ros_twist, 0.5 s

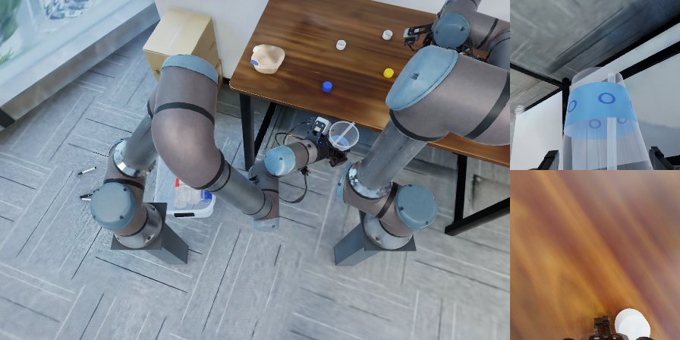R 483 -528 20, -1 0 -100, -60 80 0, 0. L 261 -260 -60, 49 -73 -47, 85 51 10, 82. Camera -265 17 834, 42 1 -91, 0 -100 -1

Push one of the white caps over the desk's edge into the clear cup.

right_twist: {linear: {x: -0.056, y: 0.074, z: 0.001}, angular: {x: 0.00, y: 0.00, z: 0.00}}
right_gripper: {position: 0.000}
left_twist: {linear: {x: 0.000, y: 0.000, z: 0.000}, angular: {x: 0.00, y: 0.00, z: 0.00}}
left_gripper: {position: 0.081}
